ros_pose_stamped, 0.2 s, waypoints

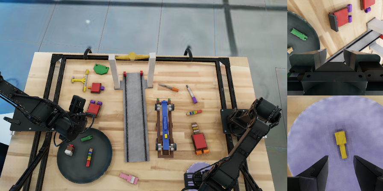R -270 -271 89, -4 -5 -100, 1 100 -5, 31. L -29 247 155, 32 -36 -88, 84 -32 43, 34. Camera -307 -1 1037, 40 -1 -92, 1 -100 2
right_pose: {position: {x: -0.2703, y: -0.2711, z: 0.0889}, orientation: {x: -0.007, y: -0.999, z: 0.024, w: 0.021}}
right_gripper: {position: 0.0309}
left_pose: {position: {x: -0.0293, y: 0.2474, z: 0.1546}, orientation: {x: 0.813, y: 0.528, z: 0.036, w: 0.244}}
left_gripper: {position: 0.0340}

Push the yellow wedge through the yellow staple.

right_pose: {position: {x: -0.2756, y: -0.2687, z: 0.0767}, orientation: {x: -0.012, y: -1.000, z: 0.028, w: 0.000}}
right_gripper: {position: 0.0365}
left_pose: {position: {x: -0.0293, y: 0.2475, z: 0.1545}, orientation: {x: 0.813, y: 0.528, z: 0.035, w: 0.244}}
left_gripper: {position: 0.0336}
